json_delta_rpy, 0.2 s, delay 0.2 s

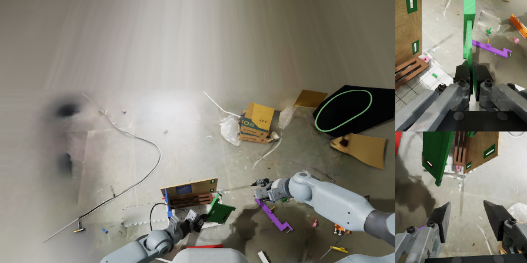R 428 -217 348, 24 43 -87, 88 29 38, 45. L 344 -16 234, 49 -70 -52, -64 -69 32, 5. Camera 41 14 1564, 50 2 -87, 1 -100 -2

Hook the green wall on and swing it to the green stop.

{"left": {"position": {"x": 14.7, "y": -19.9, "z": 3.9}, "rotation": {"roll": 3.8, "pitch": -5.4, "yaw": -5.1}, "grip": 0.00}}
